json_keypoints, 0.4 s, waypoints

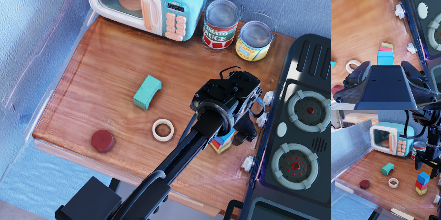R 334 -86 111, 0 -1 -100, -36 -93 1, 54. Camera 87 -78 781, 33 13 -94, 38 -92 0
{"arm": {"points": [334.8, -85.4, 230.7, 347.6, -52.1, 110.4, 320.9, -120.8, 111.1]}}

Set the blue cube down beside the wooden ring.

{"arm": {"points": [333.8, -84.4, 196.9, 347.5, -50.0, 76.8, 319.8, -119.4, 77.0]}}
